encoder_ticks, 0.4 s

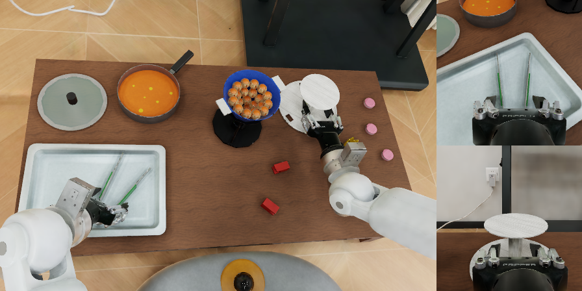R joints -35 52 -47 69 62 27 34, 636 -263 263, 97 -2 -24, -2 -100 0, 55. L joints 78 -82 -49 -103 38 36 66, 400 271 237, 47 -30 -83, -52 -85 0, 69. Camera 158 198 1068, 39 -20 -90, -10 -98 18
1649,2637,1512,2828,2749,2360,2431,55,2935,1120,1490,871,2479,2462,2797,69

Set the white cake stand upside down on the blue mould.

1659,2655,1518,2787,2758,2357,2399,56,2935,1120,1490,871,2479,2462,2797,70
